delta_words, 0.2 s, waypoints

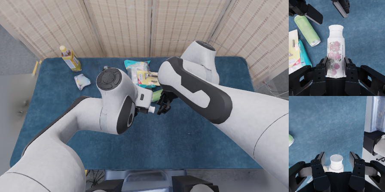R 66 667 222, -36 88 -31, -13 -38 -91, 50. L -29 670 229, 19 98 11, -23 15 -96, 30. Camera 894, 0 92 38, 100 0 0

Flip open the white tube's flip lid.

R left 14 down 14 near 2 tipaway 0 open 1 L right 0 close 30
